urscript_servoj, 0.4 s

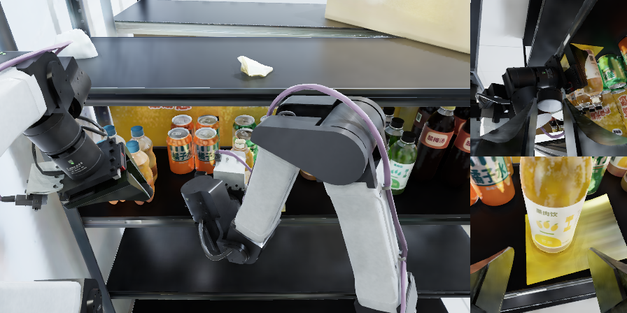R joints 58 114 36 55 67 20, 323 -2 346, 97 -19 -15, -19 -98 1, 87. L joints 2 56 59 -80 16 -104, 178 157 490, 22 -27 -94, 95 27 15, 28. Camera -243 1 862, 81 -1 -59, -1 -100 0
servoj([1.0049, 1.9899, 0.6326, 0.9631, 1.1723, 0.3509]) # right
rq_move(1) # right
servoj([0.0372, 0.9852, 1.0303, -1.3909, 0.2789, -1.8119]) # left
rq_move(173) # left

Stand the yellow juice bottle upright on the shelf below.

servoj([0.9281, 2.1585, 0.7154, 1.2003, 1.1807, 0.2040]) # right
rq_move(0) # right
rq_move(255) # left
